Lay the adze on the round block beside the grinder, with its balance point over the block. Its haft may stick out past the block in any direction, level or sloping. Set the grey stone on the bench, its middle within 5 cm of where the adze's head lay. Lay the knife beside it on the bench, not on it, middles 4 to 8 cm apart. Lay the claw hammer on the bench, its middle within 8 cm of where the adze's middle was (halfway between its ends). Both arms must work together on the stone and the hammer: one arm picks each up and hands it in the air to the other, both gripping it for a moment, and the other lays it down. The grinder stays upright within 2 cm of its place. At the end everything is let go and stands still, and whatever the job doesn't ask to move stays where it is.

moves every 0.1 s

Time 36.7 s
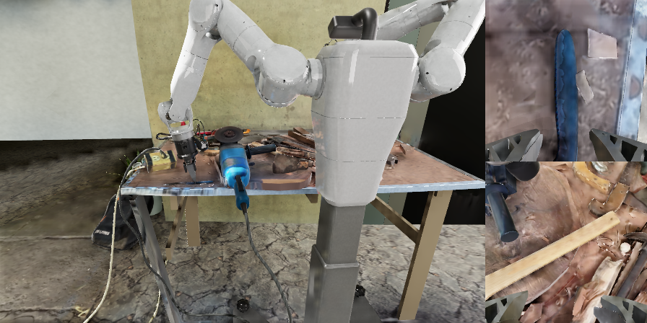C520 R571528530439579513511491599049e661452467 L455601474517598503520500402030e479465463

L500502500
L500502500
L501502501
L501502501
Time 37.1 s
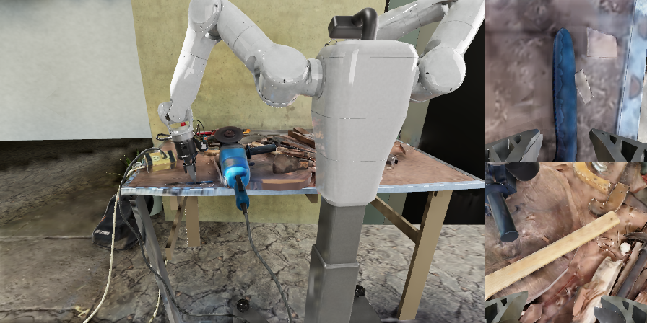C520 R571528530439579513511491599049e661452467 L455601474517599503520500402030e478465463

L500502501
L500502501
L500502501
L500502501
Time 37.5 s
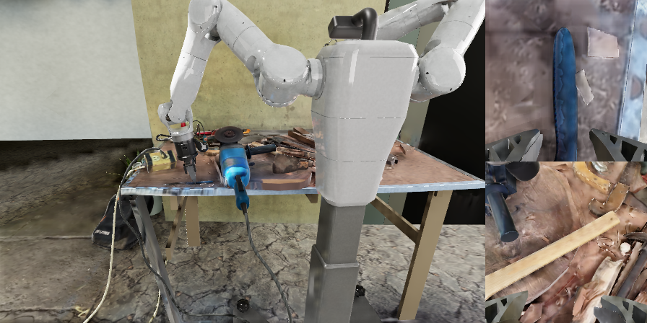C520 R571528530439579513511491599049e661452467 L455602474517598503520500402030e478466463

L500502501
L501502501
L501502501
L501502501
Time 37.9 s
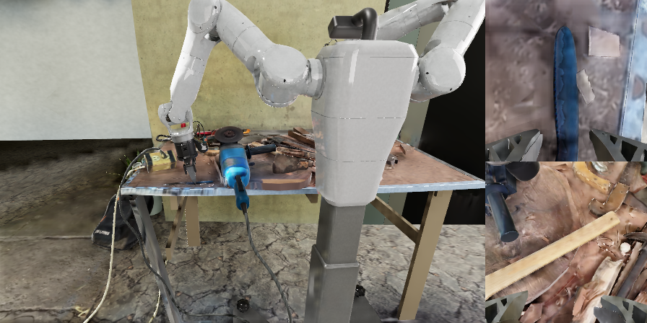C520 R571528530439579513511491599049e661452467 L455602474517599503520500402030e478466464

L501503500
L500500500
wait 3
L500501500
L500502500
L500501500500500500470
L500501500500500500470
L501501499499500500484
